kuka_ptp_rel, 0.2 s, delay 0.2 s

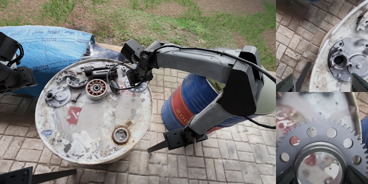R joints 36 96 70 -51 9 26, 297 -196 99, 27 0 -96, 15 -99 4, 57. L joints -25 94 75 -57 -12 -36, 329 263 134, 31 8 -95, 21 -98 -2, 64. Camera -30 -51 613, 44 -23 -87, -25 -96 12

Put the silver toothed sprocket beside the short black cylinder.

R: PTP_REL {A1 -0.09, A2 1.76, A3 -2.86, A4 4.82, A5 -0.27, A6 -0.23}
R: GRIP(15.8)
L: PTP_REL {A1 0.67, A2 -0.22, A3 1.10, A4 -0.73, A5 -0.18, A6 0.21}
L: GRIP(68.9)
